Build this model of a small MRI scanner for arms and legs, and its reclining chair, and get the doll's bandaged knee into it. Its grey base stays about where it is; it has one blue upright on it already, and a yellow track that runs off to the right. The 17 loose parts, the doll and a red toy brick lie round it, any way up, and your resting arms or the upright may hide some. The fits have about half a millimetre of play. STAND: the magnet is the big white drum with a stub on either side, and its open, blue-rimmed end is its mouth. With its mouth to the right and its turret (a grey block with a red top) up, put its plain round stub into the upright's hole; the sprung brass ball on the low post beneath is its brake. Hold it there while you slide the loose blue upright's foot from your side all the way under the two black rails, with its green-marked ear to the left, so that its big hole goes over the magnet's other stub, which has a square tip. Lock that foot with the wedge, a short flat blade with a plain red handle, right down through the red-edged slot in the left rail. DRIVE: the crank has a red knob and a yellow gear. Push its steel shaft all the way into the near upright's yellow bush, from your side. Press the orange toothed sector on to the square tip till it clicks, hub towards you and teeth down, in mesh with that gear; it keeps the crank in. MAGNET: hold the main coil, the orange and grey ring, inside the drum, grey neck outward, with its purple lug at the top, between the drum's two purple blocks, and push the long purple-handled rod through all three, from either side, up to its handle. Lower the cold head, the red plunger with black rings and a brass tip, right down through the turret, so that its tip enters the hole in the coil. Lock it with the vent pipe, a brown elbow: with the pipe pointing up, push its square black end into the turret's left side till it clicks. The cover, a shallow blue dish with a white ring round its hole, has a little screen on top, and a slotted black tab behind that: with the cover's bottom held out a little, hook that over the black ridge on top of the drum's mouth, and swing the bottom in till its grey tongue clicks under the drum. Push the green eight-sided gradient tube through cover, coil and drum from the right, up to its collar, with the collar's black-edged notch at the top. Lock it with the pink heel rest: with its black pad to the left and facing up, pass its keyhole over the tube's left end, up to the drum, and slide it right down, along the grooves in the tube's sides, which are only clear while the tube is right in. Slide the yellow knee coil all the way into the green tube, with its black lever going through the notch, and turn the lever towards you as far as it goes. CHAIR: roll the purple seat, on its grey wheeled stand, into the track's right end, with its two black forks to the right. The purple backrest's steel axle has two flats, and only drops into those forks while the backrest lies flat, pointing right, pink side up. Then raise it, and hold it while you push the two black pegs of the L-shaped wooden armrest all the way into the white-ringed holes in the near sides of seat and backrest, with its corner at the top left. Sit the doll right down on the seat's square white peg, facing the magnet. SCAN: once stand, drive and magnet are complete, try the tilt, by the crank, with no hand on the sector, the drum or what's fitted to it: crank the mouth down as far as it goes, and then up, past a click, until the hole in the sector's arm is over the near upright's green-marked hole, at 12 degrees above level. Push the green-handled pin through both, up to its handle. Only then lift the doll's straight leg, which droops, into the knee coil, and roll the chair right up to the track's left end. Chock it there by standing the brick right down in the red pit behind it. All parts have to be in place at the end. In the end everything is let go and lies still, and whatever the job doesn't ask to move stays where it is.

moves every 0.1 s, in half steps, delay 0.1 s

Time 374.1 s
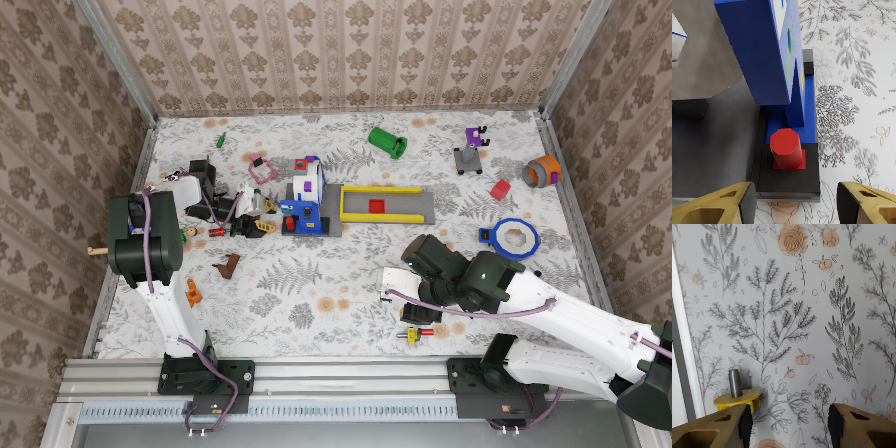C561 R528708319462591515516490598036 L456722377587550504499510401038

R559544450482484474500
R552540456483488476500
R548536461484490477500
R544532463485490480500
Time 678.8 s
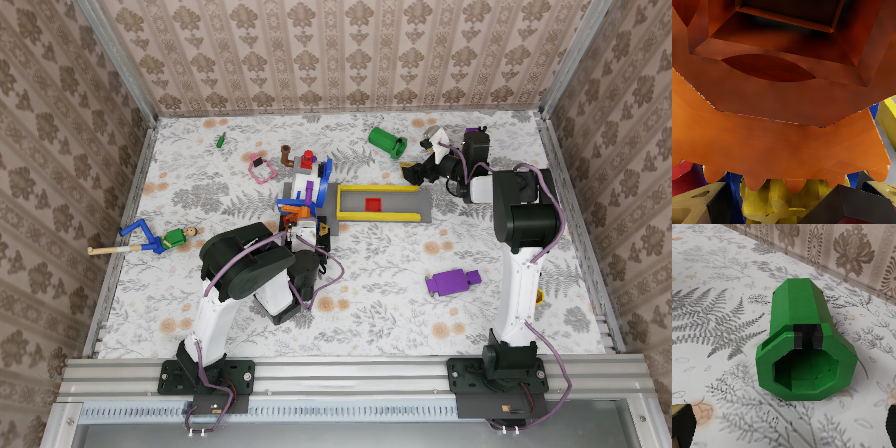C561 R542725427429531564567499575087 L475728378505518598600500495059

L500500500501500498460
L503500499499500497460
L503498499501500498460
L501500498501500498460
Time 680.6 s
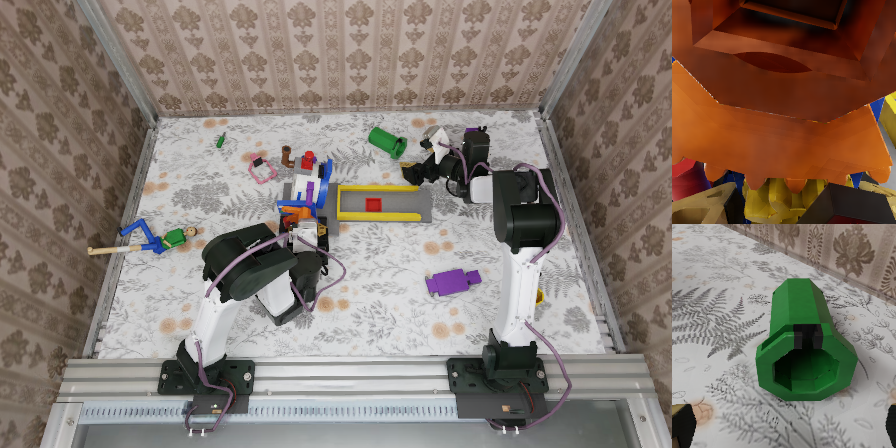C561 R542725427429531564567499575087 L475728377502518598600500498048

L522500462498506499490
L521500461498506499490
L520500458498508499490
L518500458498508499490
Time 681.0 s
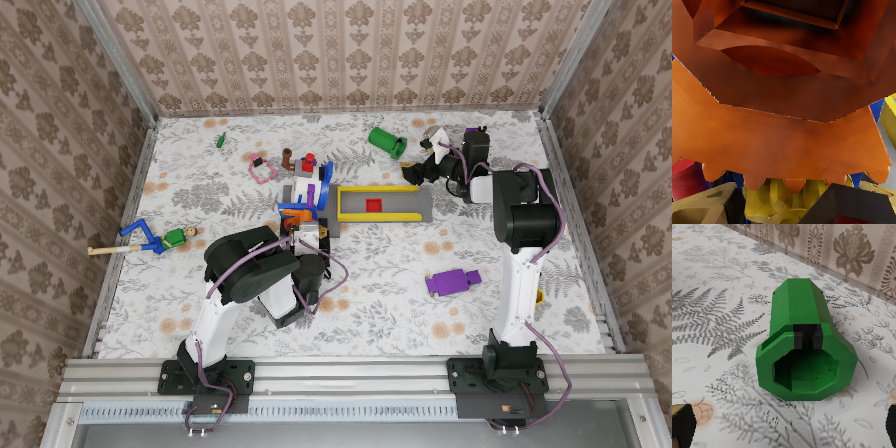C561 R542725427429531564567499575087 L476728375500517598600500500048

L519500460498508499490
L517500464498510499490
L515500467498510499490
L515500467498510499490
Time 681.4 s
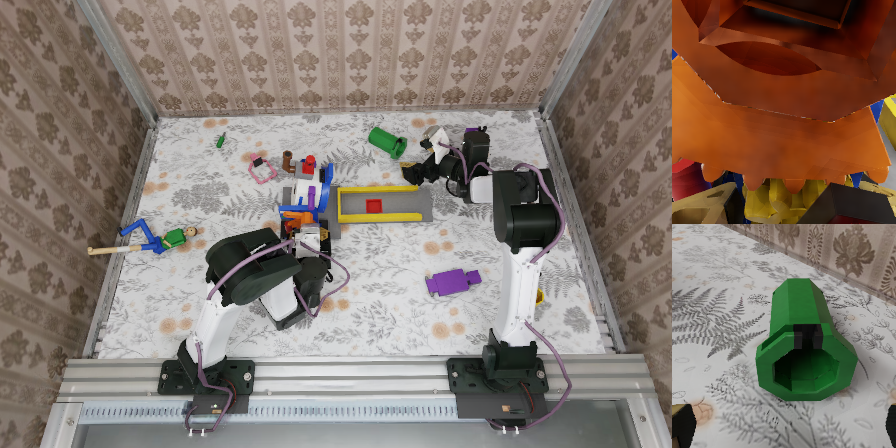C561 R542725427429531564567499575087 L476728374500517599600500500048

L515500467498510499490
L515500469498510499490
L515500469498510499490
L515500469498510499490
L515500469498510499490
L515500467498510499490
L515500469498510499490
L515500469498510499490
L515500469498510499490
L514500465498510499490
L515500463498510499490
L514500462498510499490
L514498460498510499490
L513498459498510499490
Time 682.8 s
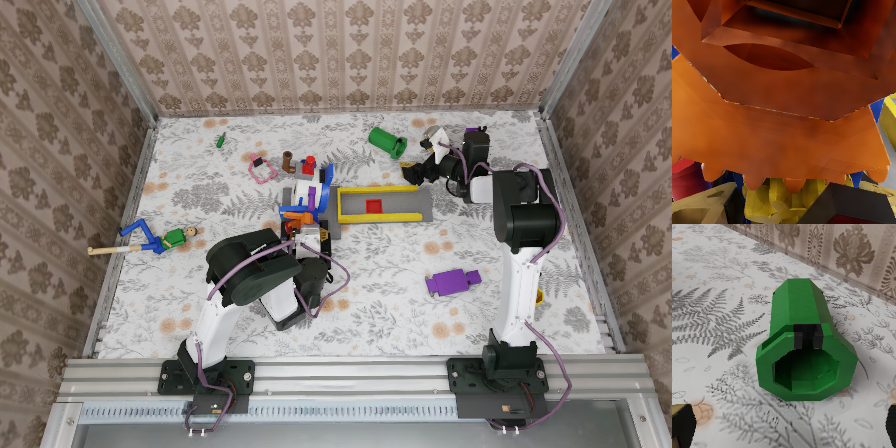C561 R542725427429531564567499575087 L477728373499517599600500501048

L513498459498510499490
L512498461496510498490
L511498463496510498490
L512498466496510498490
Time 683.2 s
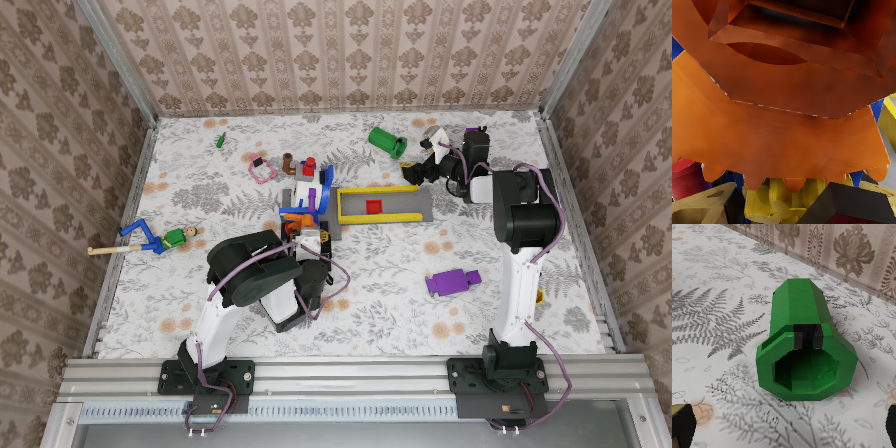C561 R542725427429531564567499575087 L477728373500517599600500500048

L512498466496510498490
L512498466496510498490
L512498466496510498490
L512498466496510498490
L512498466498510499490
L512498466496510498490
L512498466496510498490
L512498466496510498490
L512498466496510498490
L512498466496510498490
L508498473498508499490
L506498478498506499490
L503498484498504499490
L503500484
L499500488498502499490
L498500495500500500490
L496500498
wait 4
L499500497500500500514
L499500497500500500513
L498500499500500500511
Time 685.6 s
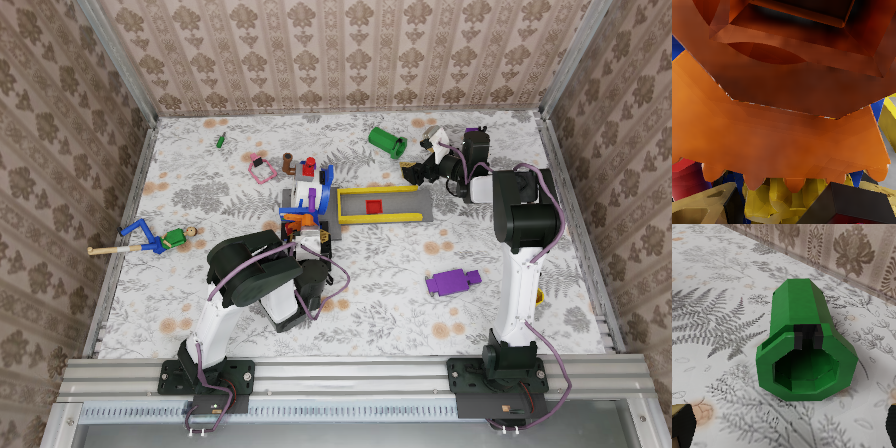C561 R542725427429531564567499575087 L477728373500517599600500500054

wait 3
L501500489
L502498481
L502496477
L503492475
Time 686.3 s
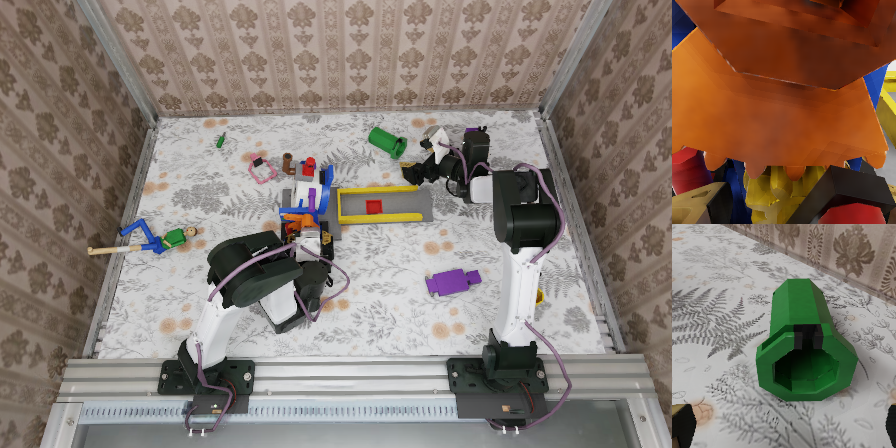C561 R542725427429531564567499575087 L477729371501518598600501499059

L498488477
L493484477503494499500
L494480471504494497500
L493476468504494495500
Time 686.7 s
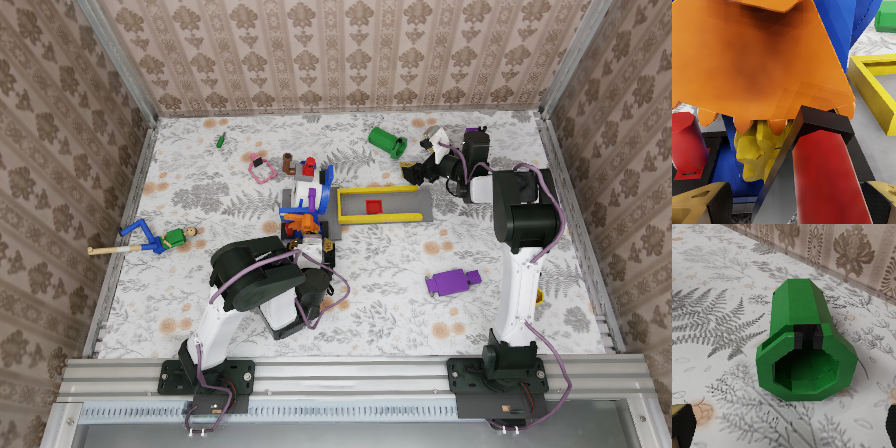C561 R542725427429531564567499575087 L478730367503519598600502496059

L492472470504492495500
L492468483505492494500
L492468485505490494500
L490476484504490497500
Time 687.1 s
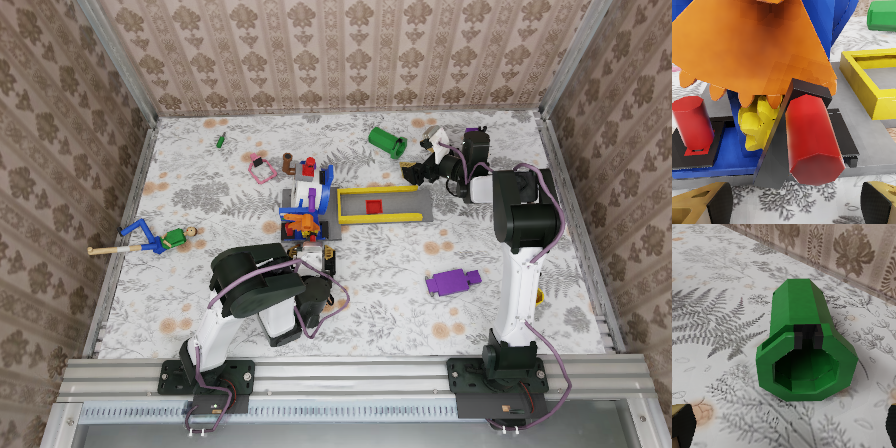C561 R542725427429531564567499575087 L478729363504519598600501496059

L492478480503492499500
L492480480503492499500
L489480481503492499500
L490482484502492501500
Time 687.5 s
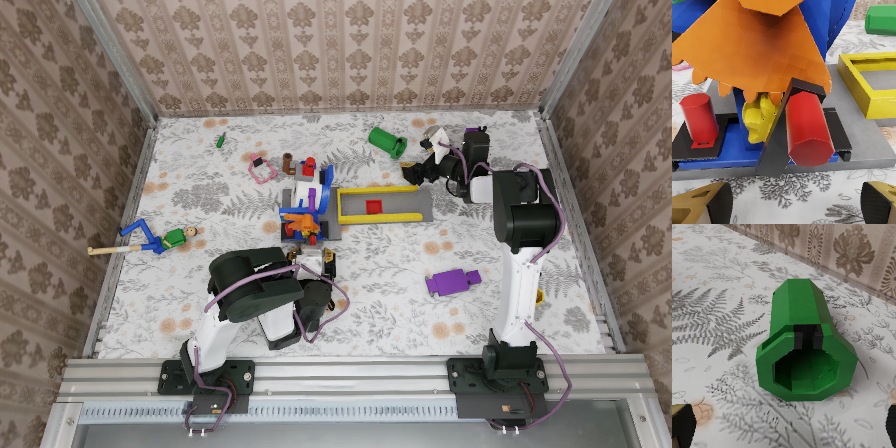C561 R542725427429531564567499575087 L478728360504518598600500496059

L490482489502492501500
L490482493502492501500
L488484497502492501500
L490484498502492501500
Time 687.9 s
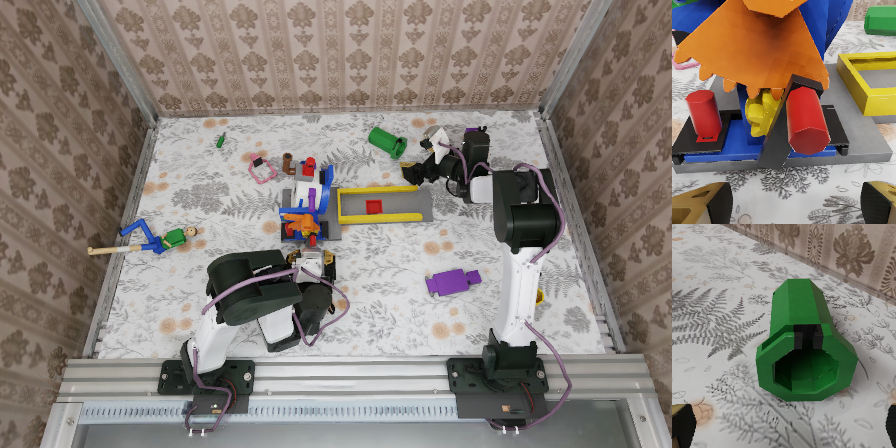C561 R542725427429531564567499575087 L478728359504518598600500496059

L492484498502494501500
L492484498502494501500
L495486497
L495494497
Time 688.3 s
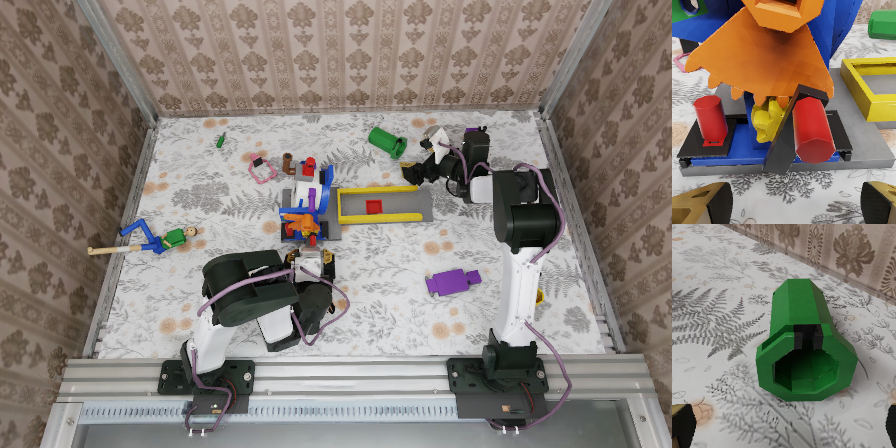C561 R542725427429531564567499575087 L478726359502518598600499498059

L496500498
hold
hold
hold
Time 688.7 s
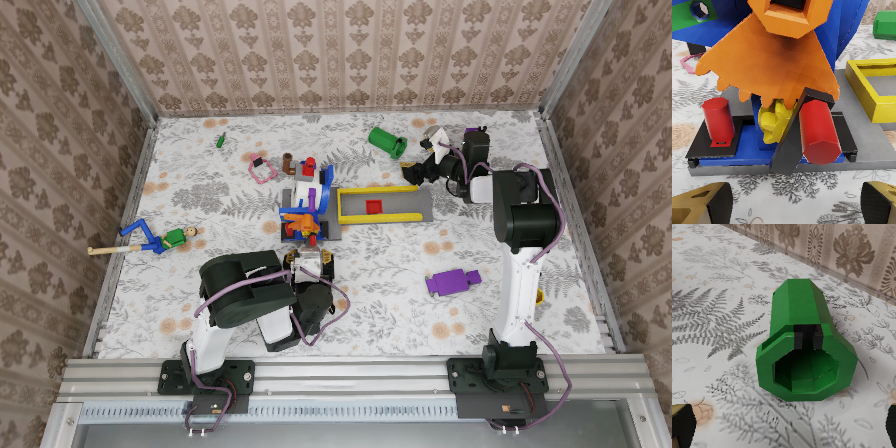C561 R542725427429531564567499575087 L477726358500518598600501499059

hold
L500498500501500498460
L500498500501500498460
L500498500501500498461
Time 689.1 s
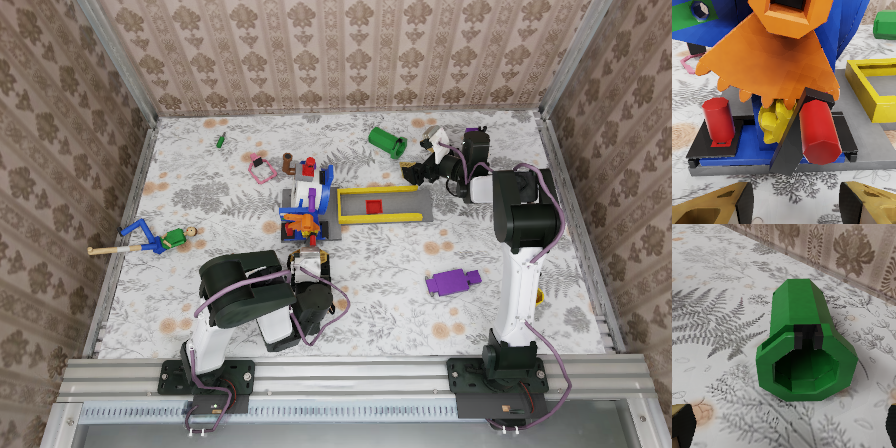C561 R542725427429531564567499575087 L477726358500518598600501499030

L502498501501500498480
L502498501501500498495
hold
hold
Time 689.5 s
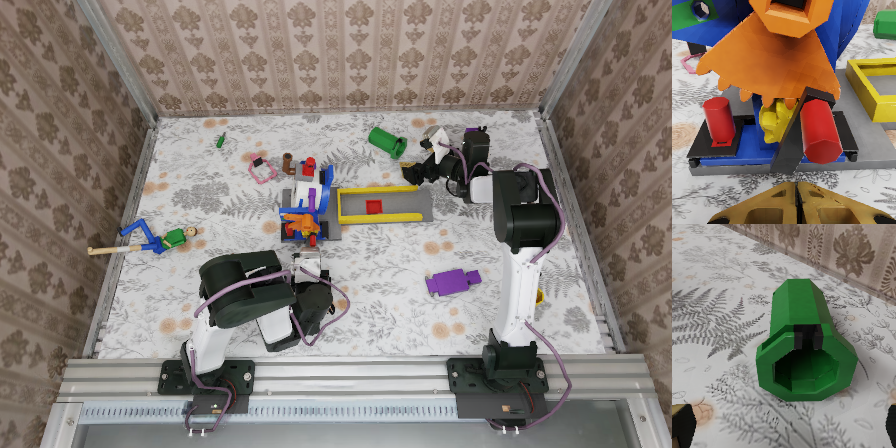C561 R542725427429531564567499575087 L477726358500518598600501499000

hold
L498500508
L496502518
L495506524
L498510528
L502516528
L508520526497504505500
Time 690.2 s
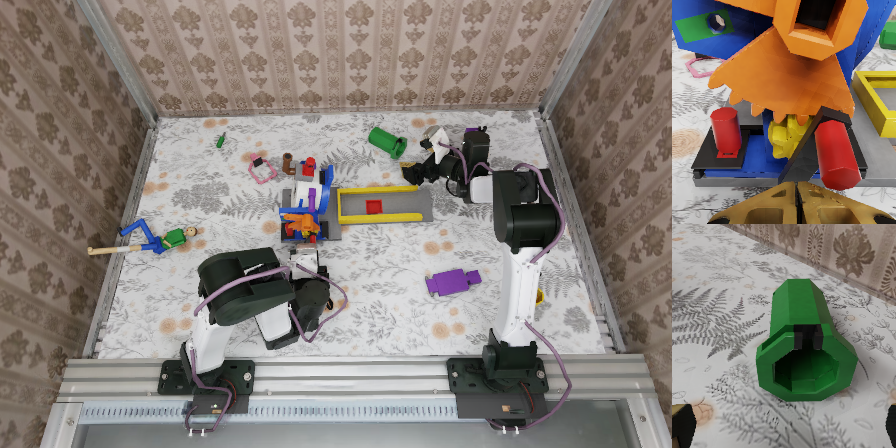C561 R542725427429531564567499575087 L475725361499516599600498502000

L511520523497506505500
L514516522498506504500
L512516521498506504500
L512516521498506504500
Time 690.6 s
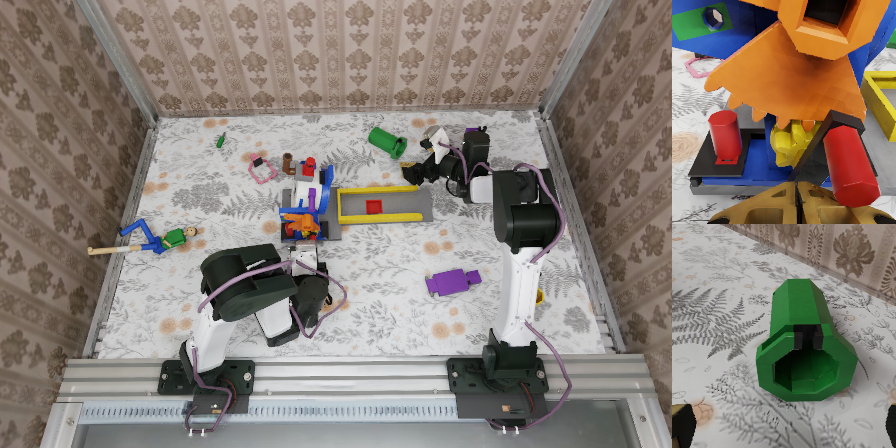C561 R542725427429531564567499575087 L475726363498516599600498502000

L512516521498506504500
L513516519497506505500
L511516519497506505500
L510516520498506504500
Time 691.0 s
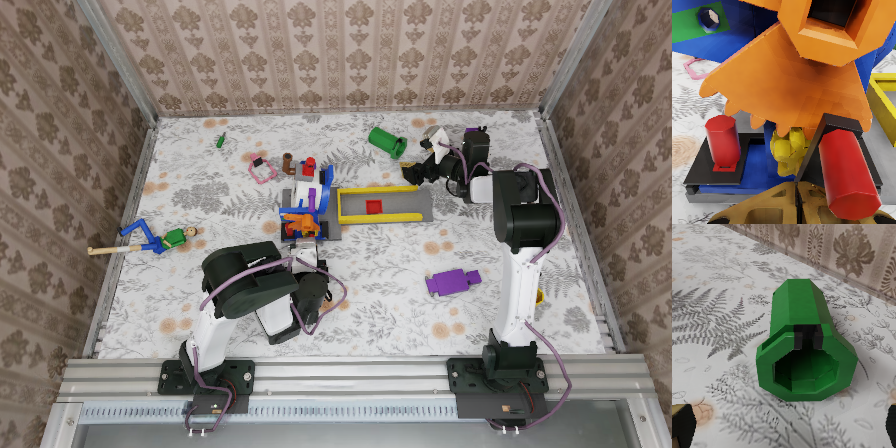C561 R542725427429531564567499575087 L475726364498516599600498502000

L511516519498506504500
L511514519498504504500
L510514516497504505500
L511514514497504505500
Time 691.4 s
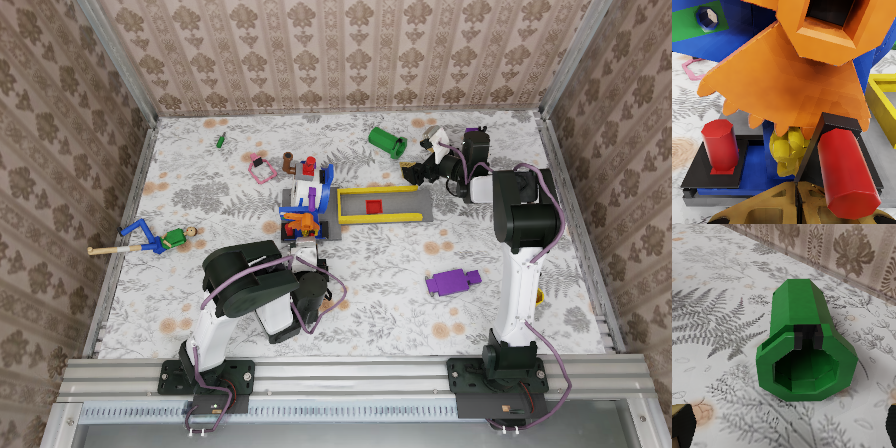C561 R542725427429531564567499575087 L475726365498516599600498502000

L511516514497504505500
L511514514497504505500
L509514513497504505500
L507512512
L507512512
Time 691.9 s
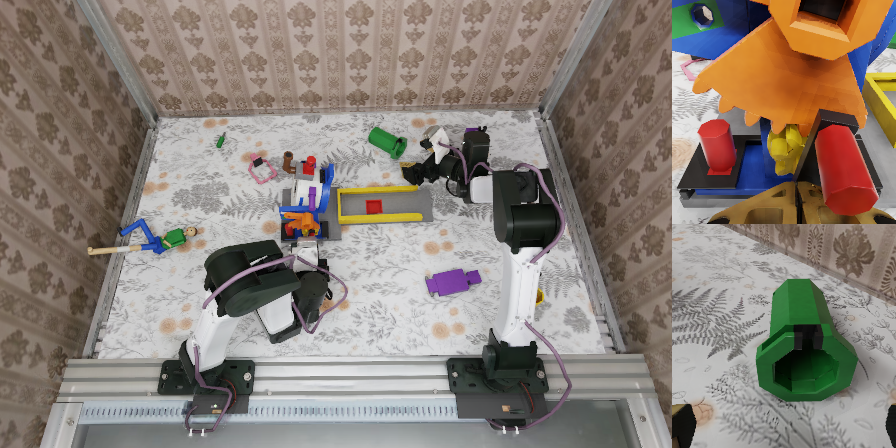C561 R542725427429531564567499575087 L475727365498516599600499502000

L508512511
L508512511
L508512511
L508512511
L507512512
L507512512
L508512511
L508512511
L510508498
L511504485496506503500
L511502477496506503500
L509502476
L507498472
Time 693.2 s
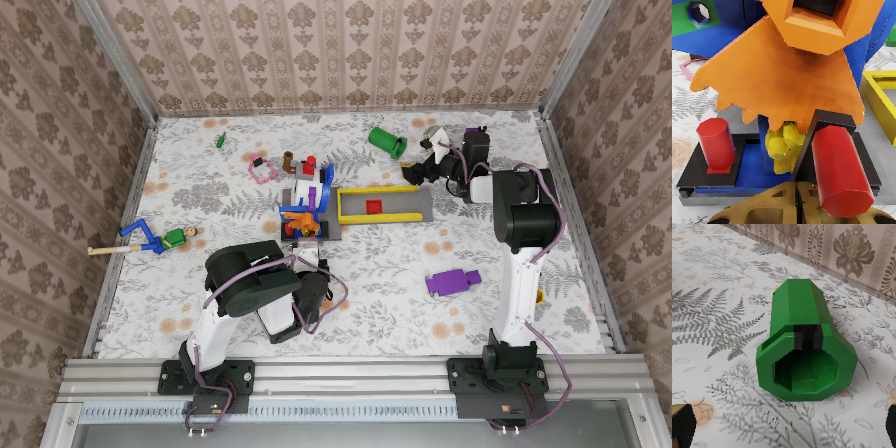C561 R542725427429531564567499575087 L476727365499516599600500501000

L500494471
L496490471
L491490472
L487490472
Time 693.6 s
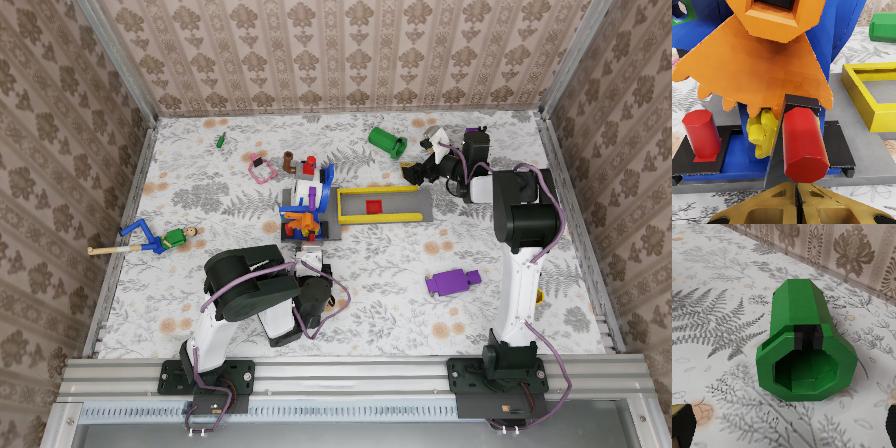C561 R542725427429531564567499575087 L478727362503517598600500497000

L485490471
L485492475
L484496482
L485498486499494502500
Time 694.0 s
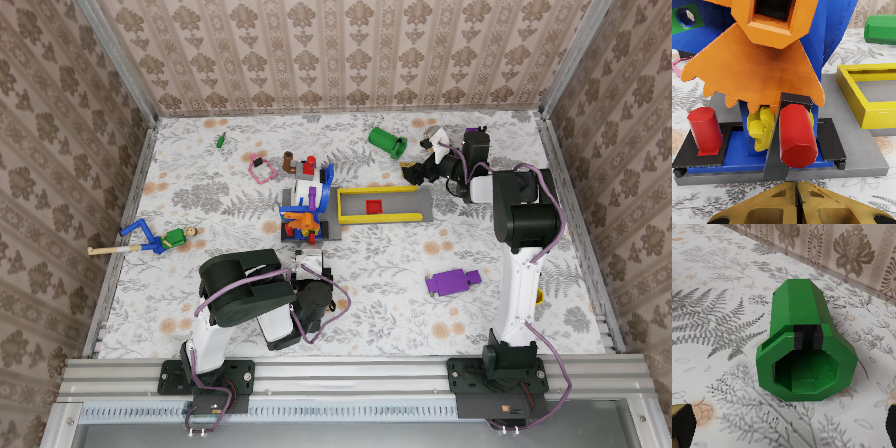C561 R542725427429531564567499575087 L479725360503517598600499497000

L484498488
L485498489
L487496490
L489496490
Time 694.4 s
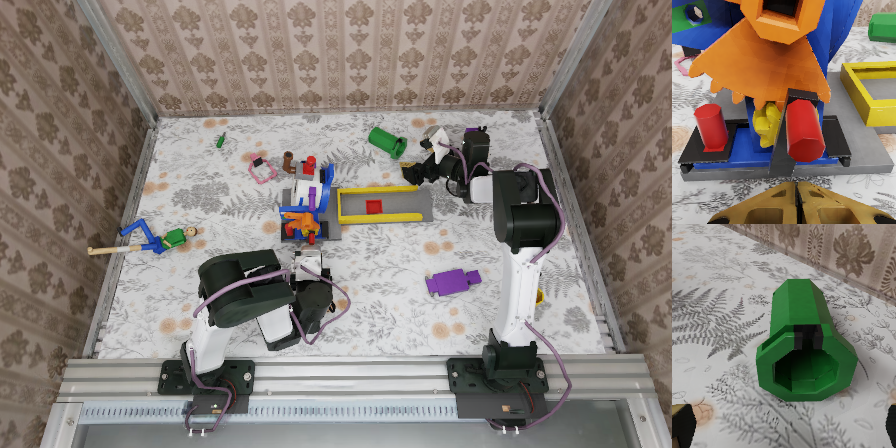C561 R542725427429531564567499575087 L478726359502518598600500498000

L492498494
L495500497
hold
hold
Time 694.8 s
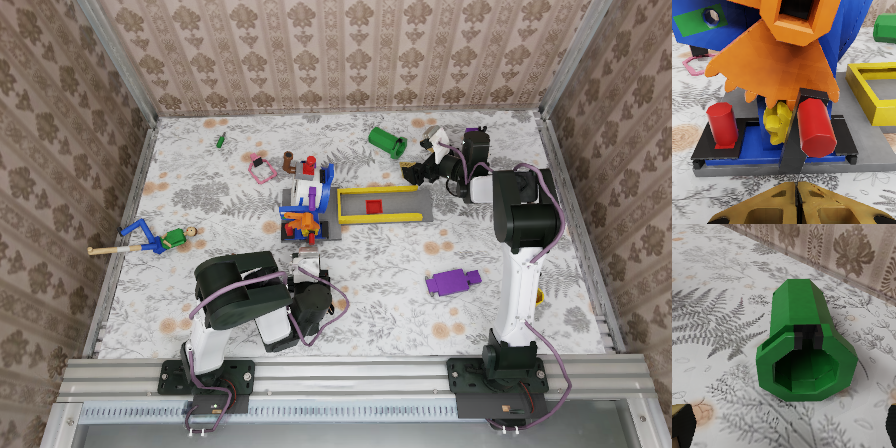C561 R542725427429531564567499575087 L477725358500518598600500500000

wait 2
L503496499500500500518
L504492500498500499518
L505488498498500499523
L507488499496500500511
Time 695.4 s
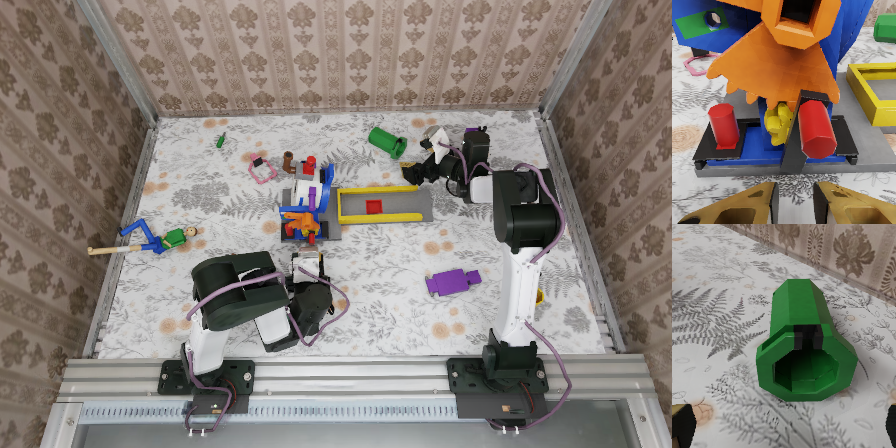C561 R542725427429531564567499575087 L477724358500518598600500500020

L507492499495500502511
L507492499495498502506
L511492501
L513490502496498500500
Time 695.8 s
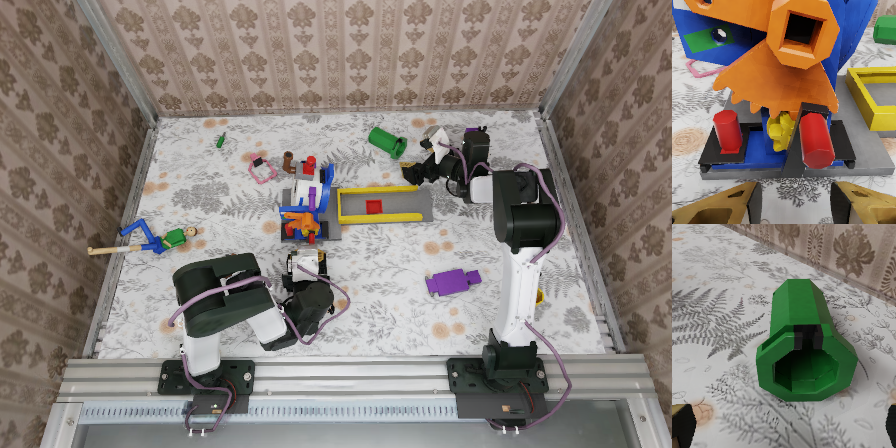C561 R542725427429531564567499575087 L476722357500520598600500500033

L514488504494498499500
L514486504
L514486504
L514490502496498500500
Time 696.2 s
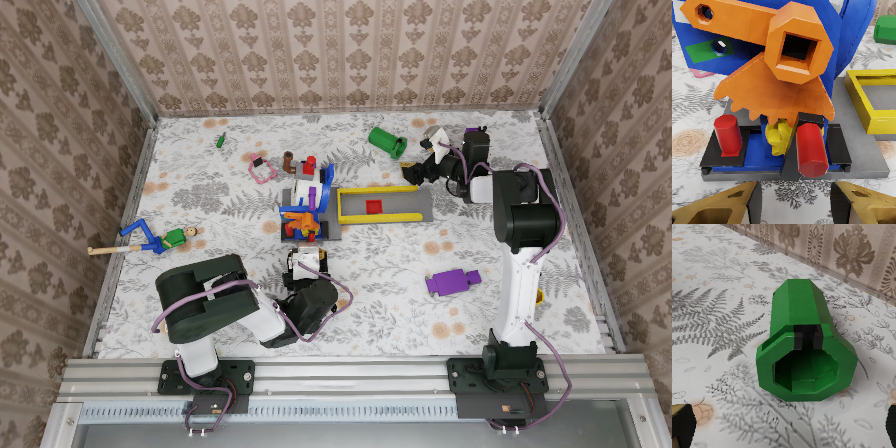C561 R542725427429531564567499575087 L477720357499522598600500501033

L514488502494498499500
L516482503
L513484506
L509490509496498500500
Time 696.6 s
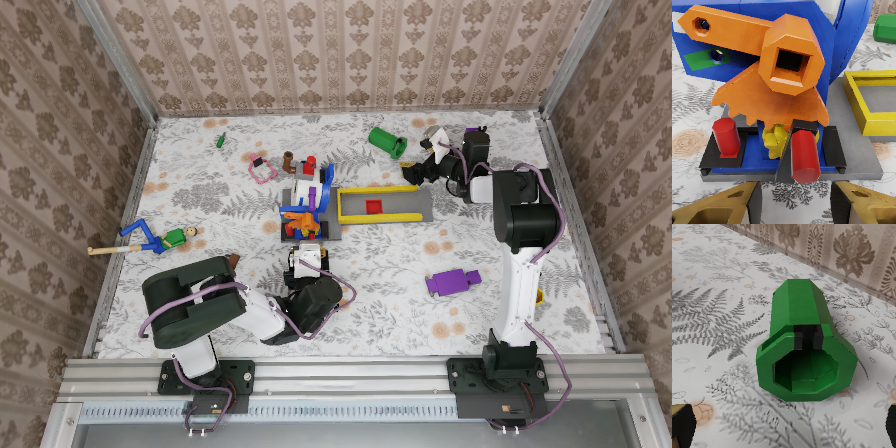C561 R542725427429531564567499575087 L478719357499524597600499502033

L508496515
L510494520
L509496527
L512498530
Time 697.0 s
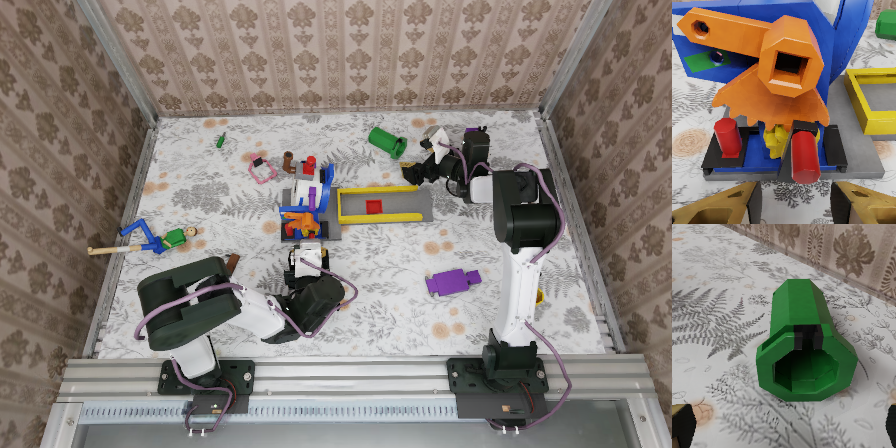C561 R542725427429531564567499575087 L477719357498526597600501502033

L514500527
L520500527
L522502528
L520504527
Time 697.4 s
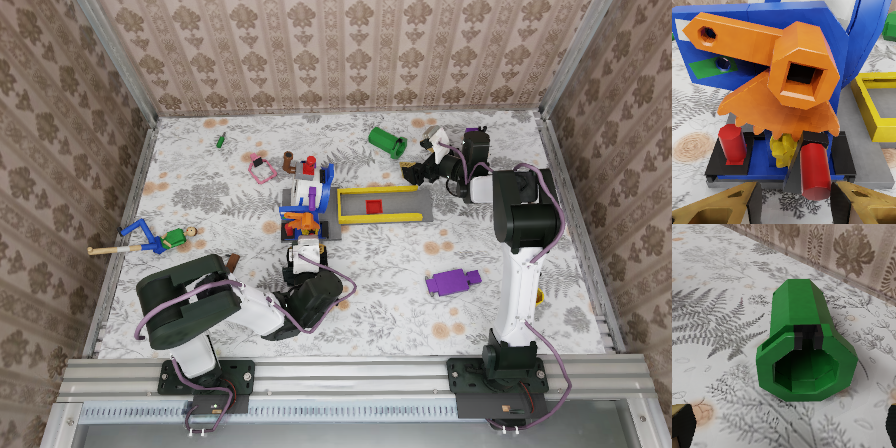C561 R542725427429531564567499575087 L476718359496526597600500504033

L520506527
L519506529
L520504527
L520502523
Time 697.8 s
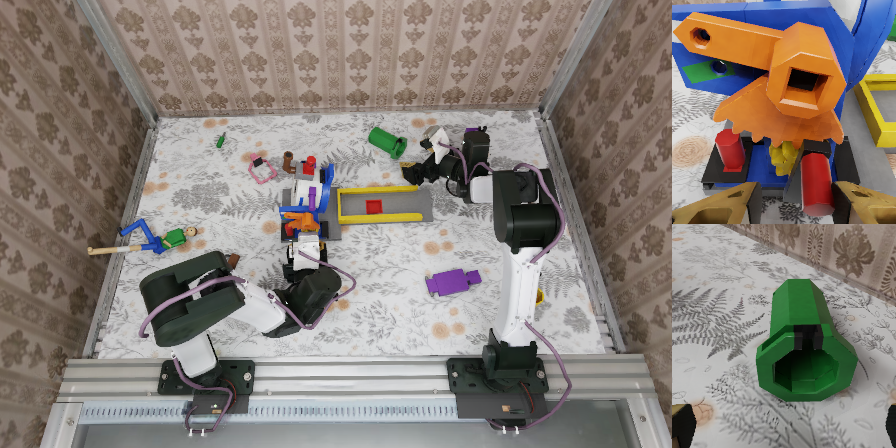C561 R542725427429531564567499575087 L476719361496526596600500504033

L523500517
L521502517
L519502516
L519502516
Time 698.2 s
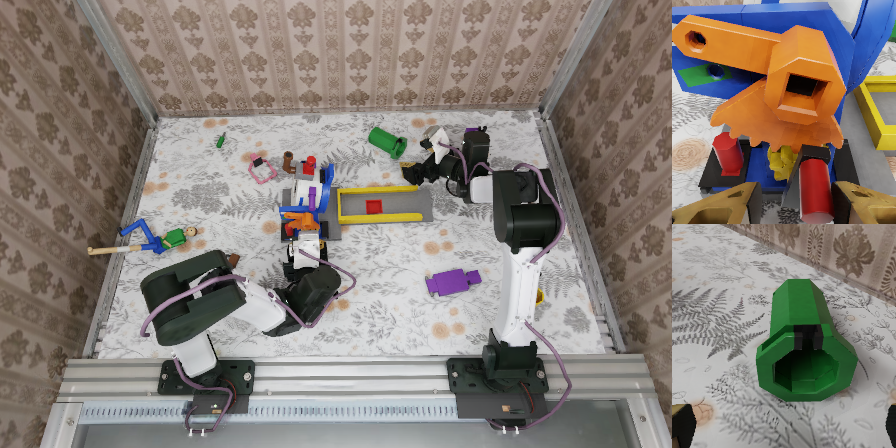C561 R542725427429531564567499575087 L477719362497526596600500503033

L516502512
L510500507
L505500504
hold
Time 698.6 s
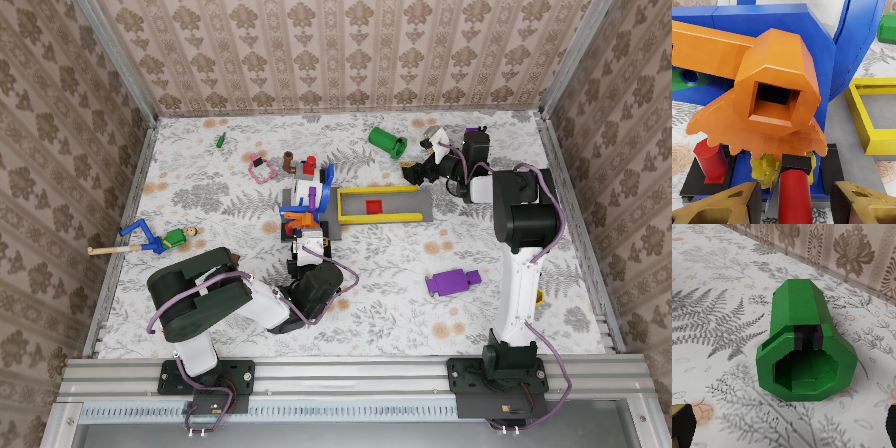C561 R542725427429531564567499575087 L479719363499526597600499502033

hold
hold
hold
L500500500500498500495
L500500500500498500495
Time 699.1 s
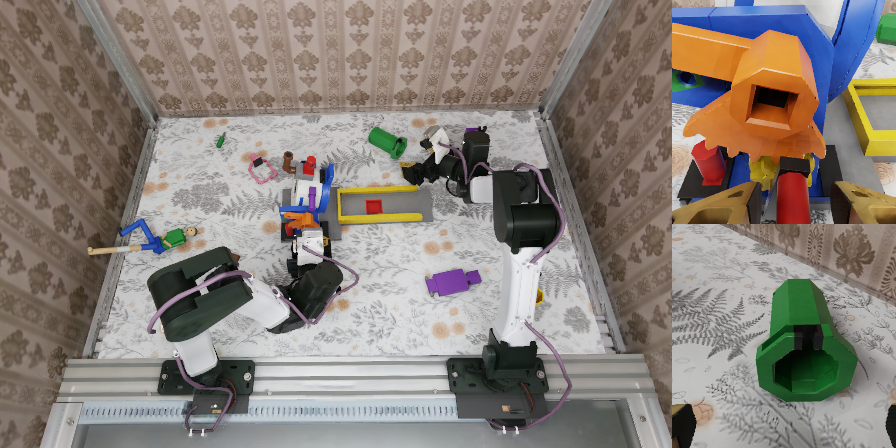C561 R542725427429531564567499575087 L479719364499526597600499502032

L498502499500498500495
L496504498499498502495
L496504498499500502495
L496502498499500502495
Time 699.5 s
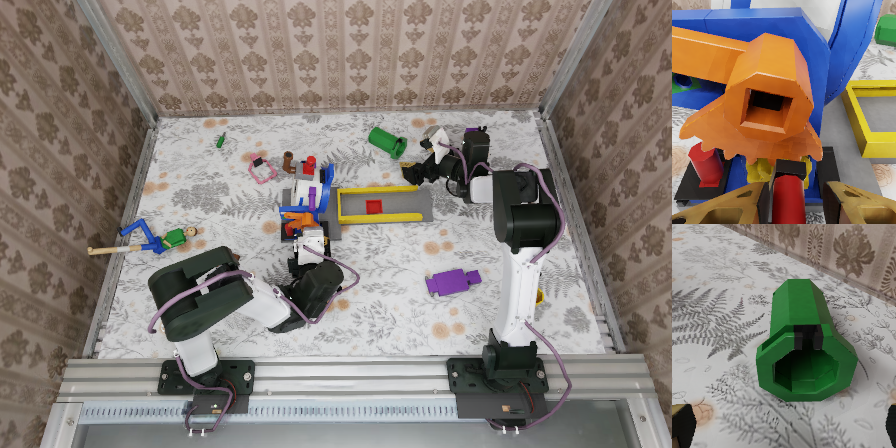C561 R542725427429531564567499575087 L479719364499526597600499502024

L496502498499500502495
L496502498499500502495
L496502498499500502495
L496502498499500502495
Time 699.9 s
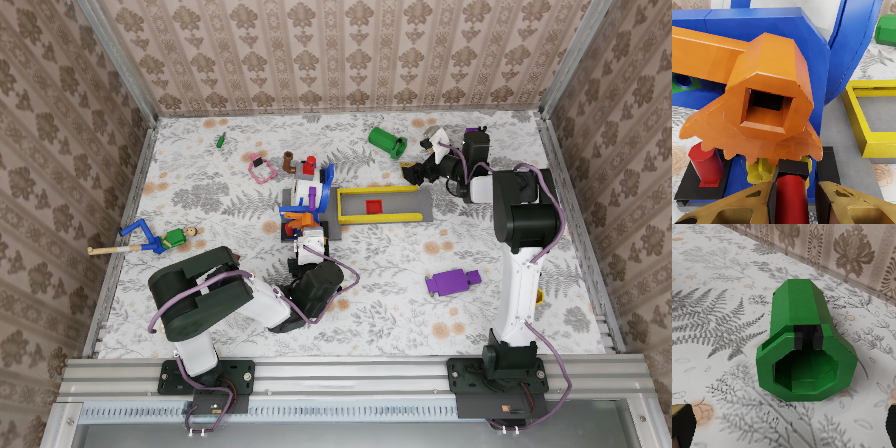C561 R542725427429531564567499575087 L479719364499526597600499502018

L496502498499500502495
L496502498499500502495
L496502498500500500495
L496502498500500500495
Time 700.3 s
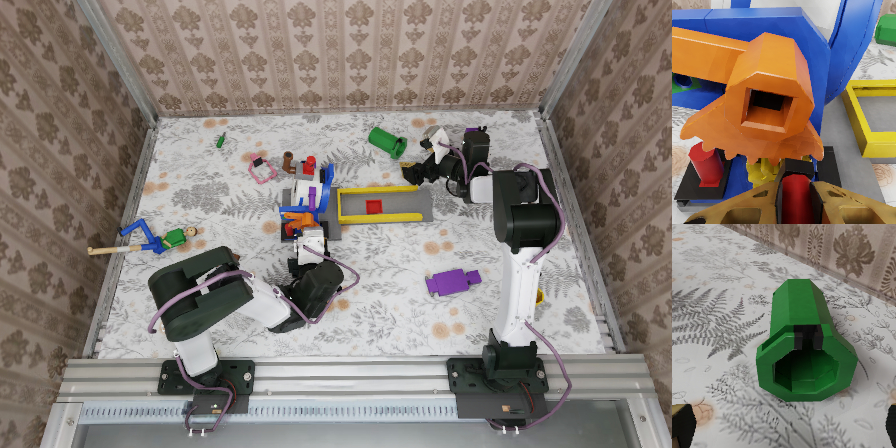C561 R542725427429531564567499575087 L479719364499526597600499502014

L496502498500500500495
L496502498500500500509
hold
hold
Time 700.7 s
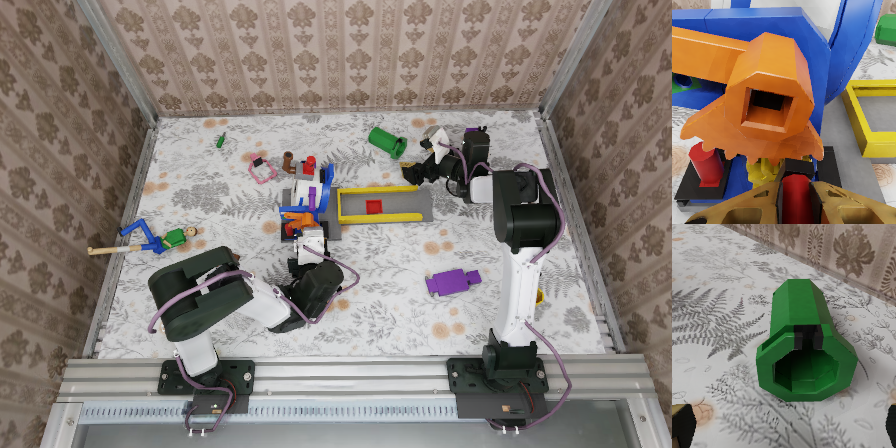C561 R542725427429531564567499575087 L479719364499526597600499502013

hold
hold
hold
hold
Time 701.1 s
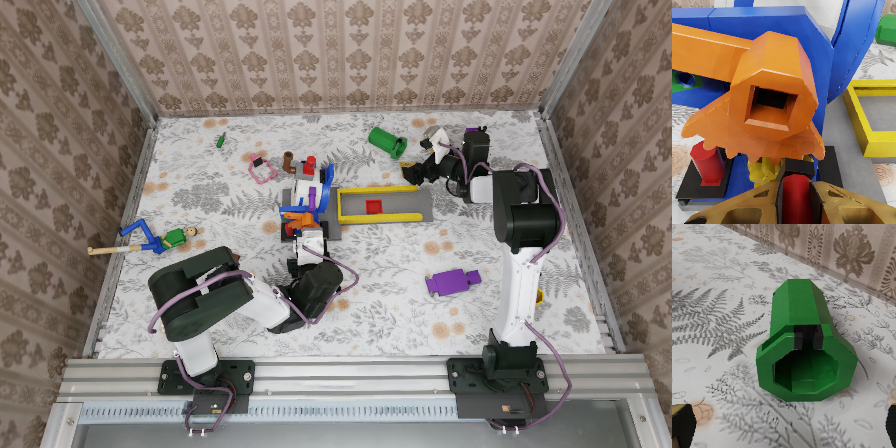C561 R542725427429531564567499575087 L479719364499526597600499502014

L508502497
L515504496
L520508496
L521510499
L524514500
L529518500
L531522499
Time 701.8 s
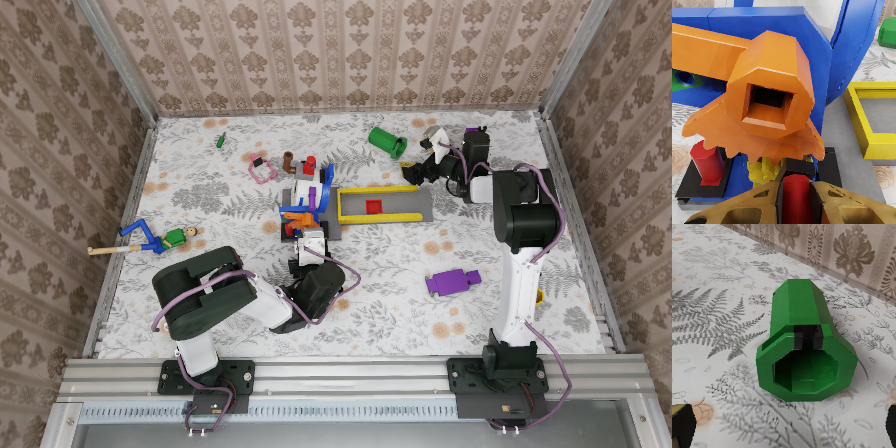C561 R542725427429531564567499575087 L480719364496524597600499504014

L531526499496504503500
L527524499496506503500
L522526500496504503500
L521528499496504503500
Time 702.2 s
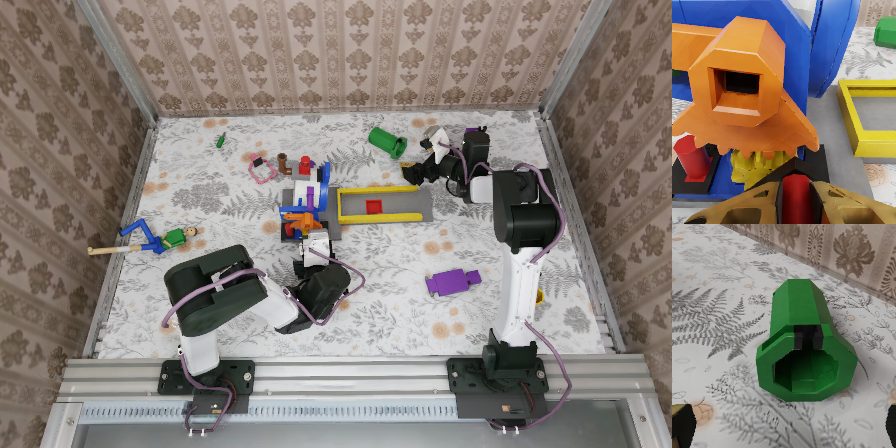C561 R542725427429531564567499575087 L482721364497524597600498504014

L519526498496504505500
L514522498496504505500
L512518499496502505500
L510516498496502505500
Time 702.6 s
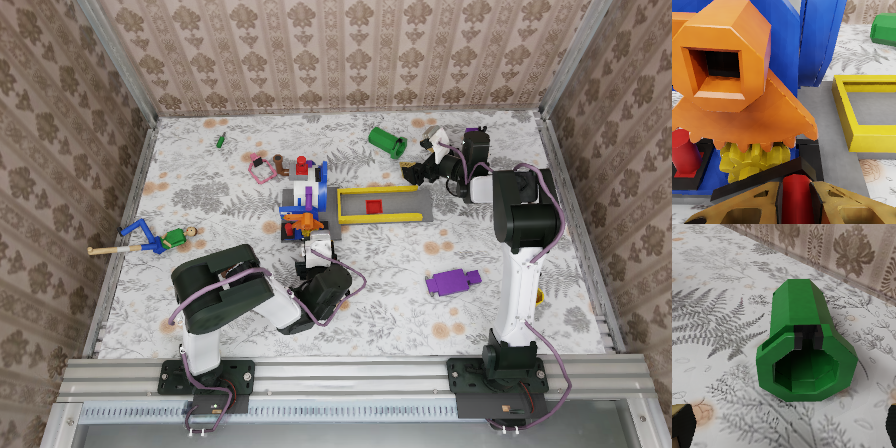C561 R542725427429531564567499575087 L483722364497524597600498503014

L510516498496502505500
L510516498496502505500
L510514498
L507510499
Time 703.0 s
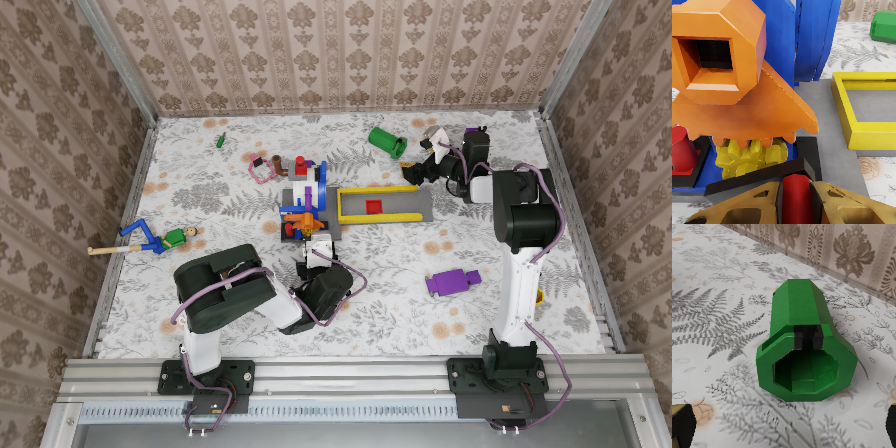C561 R542725427429531564567499575087 L483723364497525597600498503014

L505504498
hold
hold
hold
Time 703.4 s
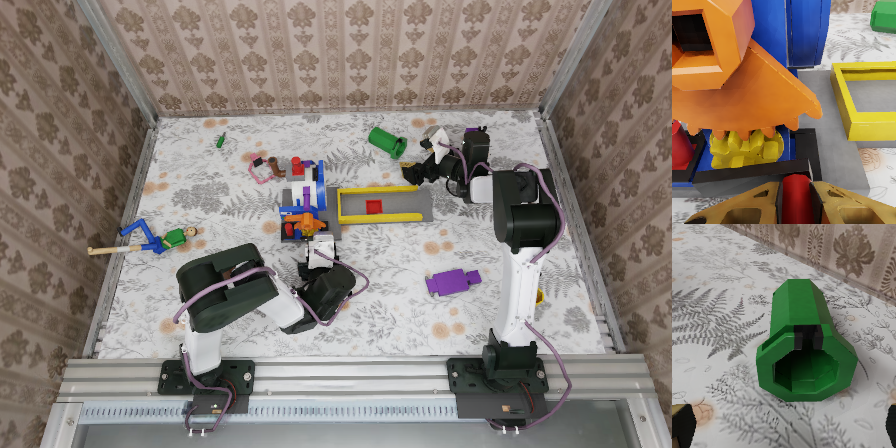C561 R542725427429531564567499575087 L484724364497526596600500503014

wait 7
L501494498
L500492500
L500490500
L500486500
L500486500
L500486500
L499484502
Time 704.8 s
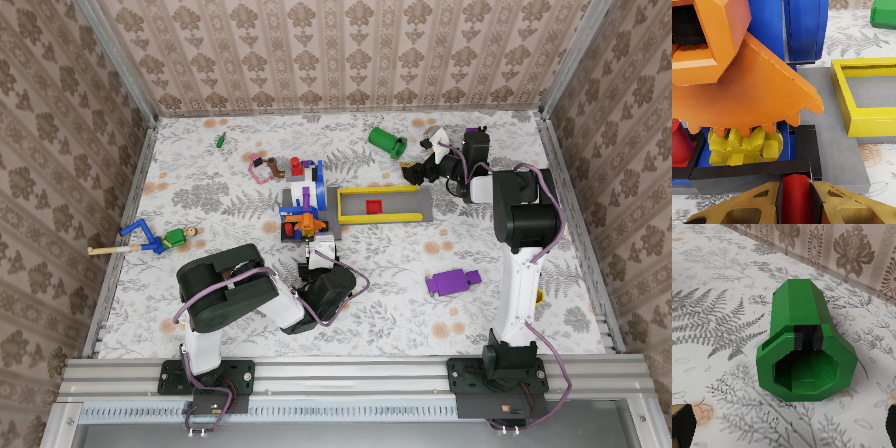C561 R542725427429531564567499575087 L484725364497527596600502502014

L499484502
L499484502
L499486502
L499490502
